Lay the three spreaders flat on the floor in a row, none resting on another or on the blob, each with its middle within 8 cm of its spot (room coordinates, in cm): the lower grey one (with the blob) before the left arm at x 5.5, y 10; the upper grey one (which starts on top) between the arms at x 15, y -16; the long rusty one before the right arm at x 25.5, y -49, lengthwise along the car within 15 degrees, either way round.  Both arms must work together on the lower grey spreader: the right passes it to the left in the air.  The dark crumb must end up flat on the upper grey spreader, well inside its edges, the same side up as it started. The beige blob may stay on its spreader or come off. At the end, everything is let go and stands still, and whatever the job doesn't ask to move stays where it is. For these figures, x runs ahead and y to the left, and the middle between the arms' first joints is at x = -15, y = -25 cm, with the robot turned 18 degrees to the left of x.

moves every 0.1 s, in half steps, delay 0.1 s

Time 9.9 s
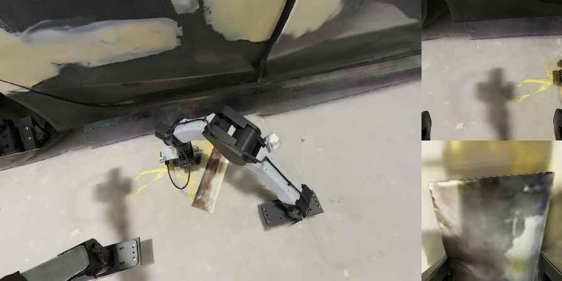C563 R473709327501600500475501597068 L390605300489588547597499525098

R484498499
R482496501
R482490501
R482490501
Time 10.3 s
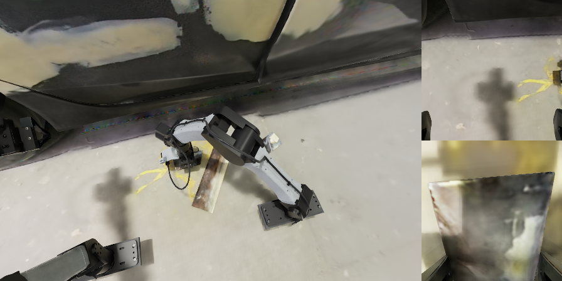C563 R474710327502600500475501597068 L390605300489588547597499525098

R482490501
R482490501
R482490501
R486490500
R490492500
R496494499
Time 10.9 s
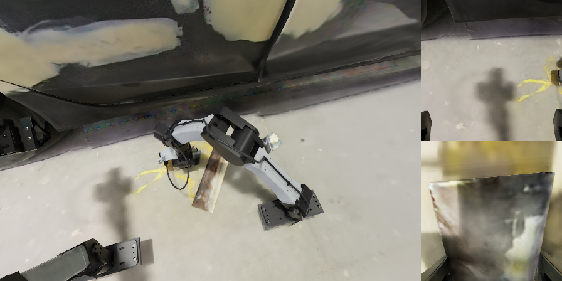C563 R472710327501600500475500597068 L390605300489588547597499525098

R498494502
R498496500
R500496500
R500496502
R500496500
R500496500
R500496502
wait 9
R500496500500498500518
R500496500500498500518
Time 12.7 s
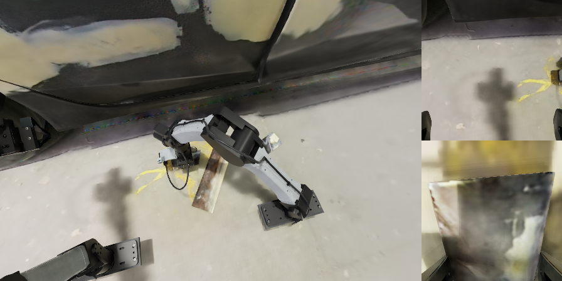C563 R471710327500600500475500597074 L390605300489588547597499525098

R500498500500500500511
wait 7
R500492500
R500484500
R500466500
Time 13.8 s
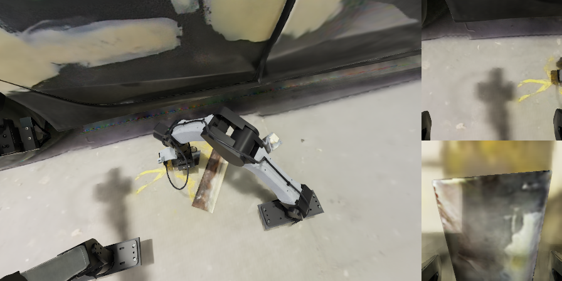C563 R472709327501600500475500597085 L390605300489588547597499525098

R498450502
R513444506507514505500
R531448509511530508500
R565470512519556509500
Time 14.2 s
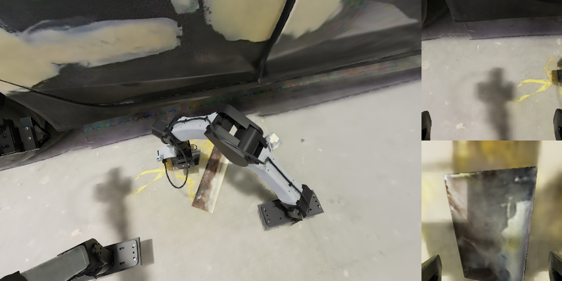C563 R473701326499600501478498598085 L390605300489588547597499525098

R584492521527576510500
R592506533532590513500
R586506544538596518500
R579500549543600521500
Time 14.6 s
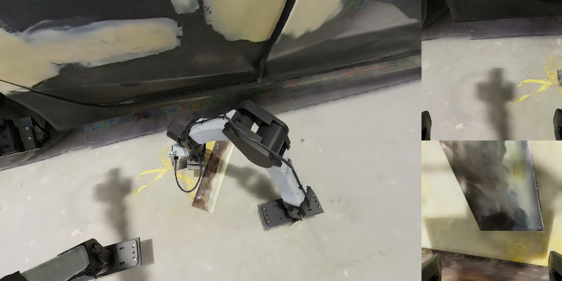C563 R490700325500599510514490598085 L390605300489588547597499525098

R575496552545602523500
R577494553545602523500
R583494554545604521500
R589494552545604521500
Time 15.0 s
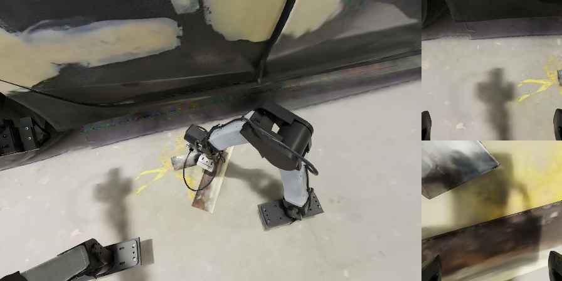C563 R505700329502596527558477578085 L390605300489588547597499525098

R592494549548604520500
R596492546548604520500
R596492546548604520500
R600490544548604518500
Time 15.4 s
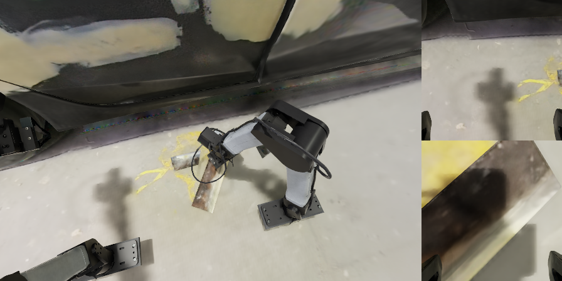C563 R520700332512591539588472538085 L390605300489588547597499525098

R603490542548604518500
R607490539548602516500
R610490536546602515500
R608488533546600513500
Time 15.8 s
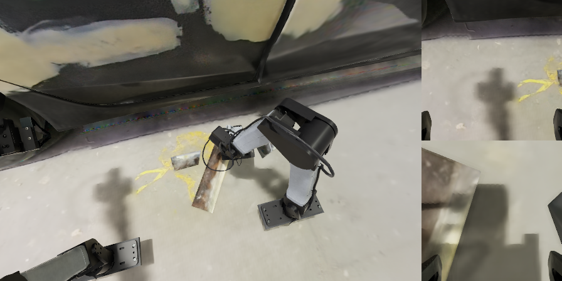C563 R536699336527586544596476487085 L390605300489588547597499525098

R606488531545596511500
R599490526541588509500
R594492519538582506500
R585496511532570503500
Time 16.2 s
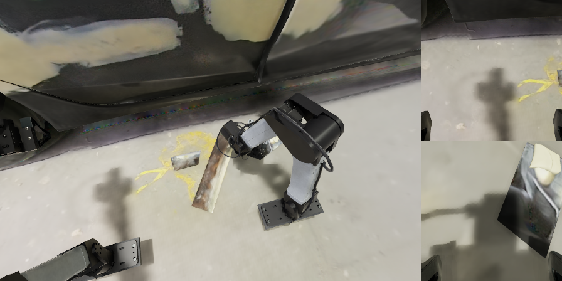C563 R549698341540581542581490443085 L390605300489588547597499525098

R578498506528562500500
R566508502521546495500
R559516499515534492500
R551530496510522489500
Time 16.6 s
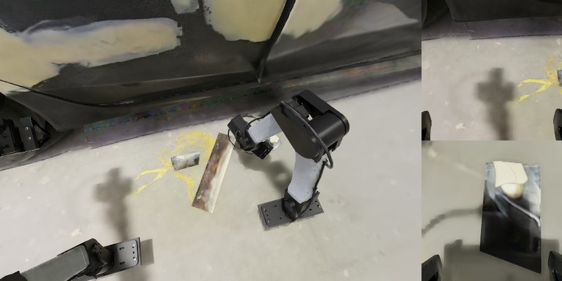C563 R556698342546580539565500424085 L390605300489588547597499525098

R547540495508514489500
R539536496506508489500
R533528497506506489500
R526516500506502489500
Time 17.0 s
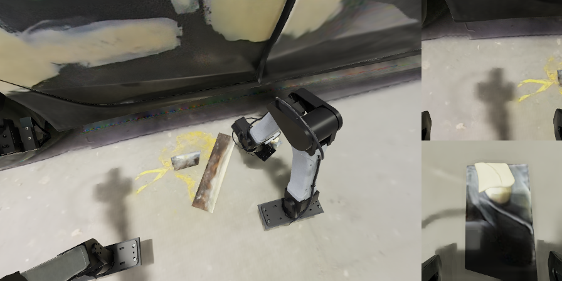C563 R560703342548579537561501421085 L390605300489588547597499525098

R523512497506502489500
R525510494504502486500
R526510492502502486500
R526508490500502486500
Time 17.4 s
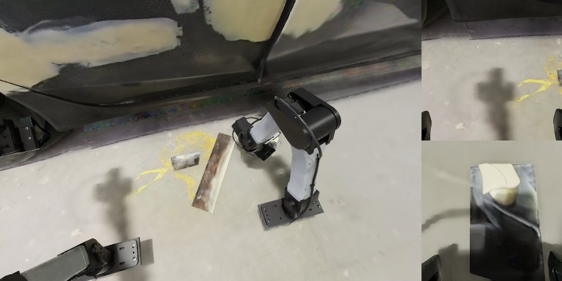C563 R559703343547579539561503421085 L390605300489588547597499525098

R526508488500502486500
R524506490500502488500
R515502496501502492500
R508498501
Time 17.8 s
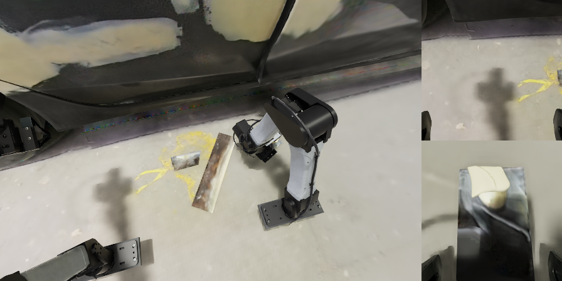C563 R563704341552577538560499420085 L390605300489588547597499525098

hold
hold
hold
hold
